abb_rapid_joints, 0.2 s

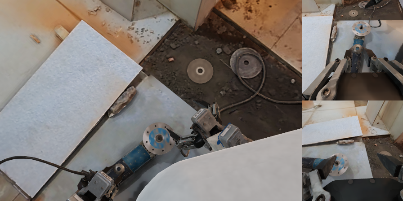R joints -103 72 14 111 -3 -15 -9, 279 -68 155, 65 41 -64, 53 -84 0, 101. L joints 113 -49 -18 -115 -2 9 18, 180 124 157, 43 -56 -71, -79 -61 0, 27. Camera 98 57 1190, 22 -6 -97, -25 -97 0
T_ROB_R: MoveAbsJ [-102.6,72.1,13.6,110.5,-3.0,-15.2,-9.5], vmax, fine, tool0;
T_ROB_R: g_MoveTo 101.4;
T_ROB_L: MoveAbsJ [112.8,-48.5,-18.5,-115.3,-2.2,8.8,18.0], vmax, fine, tool0;
T_ROB_L: g_MoveTo 26.8;

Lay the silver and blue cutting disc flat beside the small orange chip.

T_ROB_R: MoveAbsJ [-96.0,71.6,5.2,102.5,-10.2,-15.3,-15.0], vmax, fine, tool0;
T_ROB_L: g_MoveTo 0.0;
